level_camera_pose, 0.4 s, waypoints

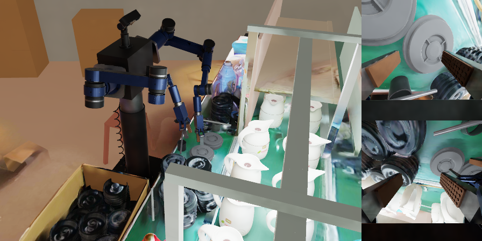R 44 1073 1426, 31 90 -30, 28 22 93, 68. L 119 1218 1532, 8 92 -39, 18 -40 -90, 73. Base. Camera 1283, 0 56 83, 100 0 0
R511768607531590470528522593068 L530804633508592461518460410073 B500500500

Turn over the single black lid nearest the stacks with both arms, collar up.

R511768607531590470528522594070 L531811631508592461518460410074
